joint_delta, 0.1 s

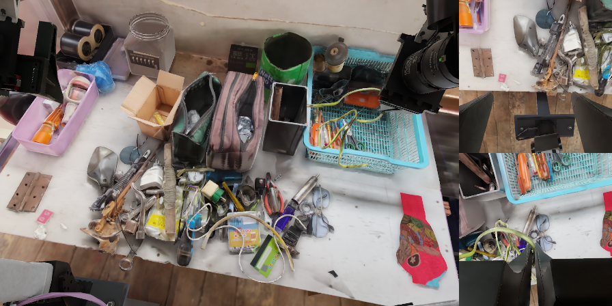R joints 15 93 113 -77 16 26, 346 -239 367, 59 -13 -80, -25 -97 -3, 3. L joints 11 86 111 -87 6 10, 280 340 369, 49 -2 -87, -2 -100 1, 87. Camera 5 7 726, 50 1 -87, 11 -99 5

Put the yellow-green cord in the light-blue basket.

R443564546529460432497
